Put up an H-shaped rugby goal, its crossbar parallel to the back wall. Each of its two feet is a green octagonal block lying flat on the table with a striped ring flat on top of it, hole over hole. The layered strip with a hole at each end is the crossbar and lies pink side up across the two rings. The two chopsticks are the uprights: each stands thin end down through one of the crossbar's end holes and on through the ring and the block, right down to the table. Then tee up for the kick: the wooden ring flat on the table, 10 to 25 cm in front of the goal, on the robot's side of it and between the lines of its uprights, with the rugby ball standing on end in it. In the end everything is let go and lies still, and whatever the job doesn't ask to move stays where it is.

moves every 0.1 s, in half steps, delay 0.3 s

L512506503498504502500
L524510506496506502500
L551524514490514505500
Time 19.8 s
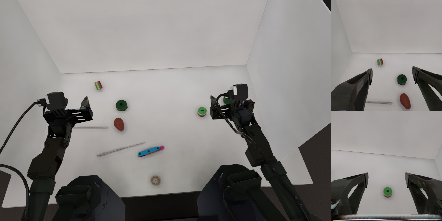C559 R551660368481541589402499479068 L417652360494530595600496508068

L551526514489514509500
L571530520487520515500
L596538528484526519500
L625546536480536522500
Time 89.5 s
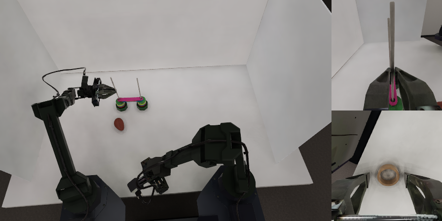C559 R487736303500600500555500416063 L438700403600499507507502400004

L502514500
L502514498
L502514498
L502514498
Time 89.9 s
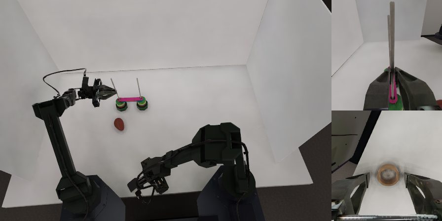C559 R487736303500600500555500416063 L438701403600499507507502400004

L502510498
L502506500
hold
hold
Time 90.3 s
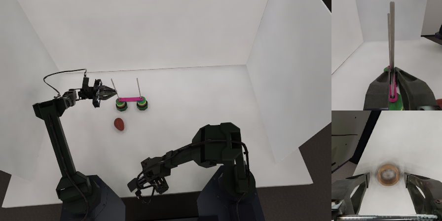C559 R487736303500600500555500416063 L438702403600499507507501400004

hold
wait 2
R502500500500500500465 L498498500500498500526
R500500500500502500465 L498500500500498500526
R500502502500500500477 L500498500500500500519
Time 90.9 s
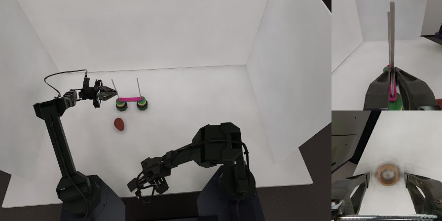C559 R487736303500600500555500416063 L438703403600499507507501400004

R500502500500500500490
R500502500500500500490
R502502500500500500490
R500502500
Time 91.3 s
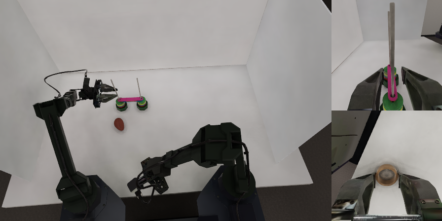C559 R487736303500600500554500416039 L438703403600500507507501400029

R500492500 L490498499
R502482500 L482498499
R498458506500504500490 L458500497498500502500
R493440511500506500490 L436500499496498504500
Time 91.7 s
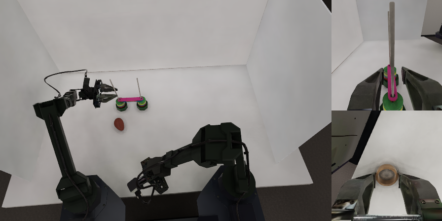C559 R487736303500600500554500416039 L438703403600500507507501400029

R475434536500522500490 L420498497481496512538
R457434563500538502490 L420498497468498521538
R440450597500558502490 L434492499451496536524
R424464620500572504490 L450482502442496547506
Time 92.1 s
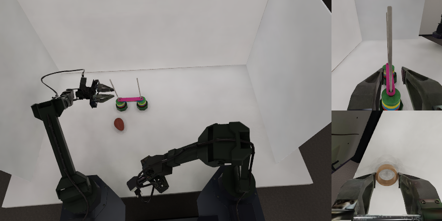C559 R487729304501600500553499415039 L433703402600501505505498400036

R421484634500580502490 L455474504441490555500
R419494638500580500490 L458474503443486560500
R419500638500580500490 L455478504447478564500
R416504640500580500490 L457478505451472564500
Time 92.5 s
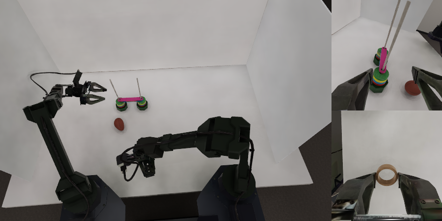C559 R478721320500600500519500402039 L423704401597523503511465407067

R421512630500574500490 L457478507456464567500
R428518623500568502490 L459478507460462567500
R444528592500552502490 L461480505469454566500
R458536567502536502490 L460486503475450566500
